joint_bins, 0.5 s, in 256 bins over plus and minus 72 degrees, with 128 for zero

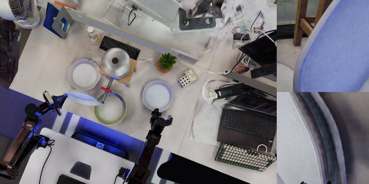R joints -6 102 54 3 -15 76, 447 -304 43, 67 18 -72, -70 -16 -69, 14. L joints 4 59 28 19 38 -3, 336 213 211, 80 -56 -20, -53 -82 20, 3. Camera 426 -190 1514, 6 2 -100, 36 -93 0

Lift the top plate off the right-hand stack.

128 129 129 127 128 128 0 123 158 153 96 98 46 0
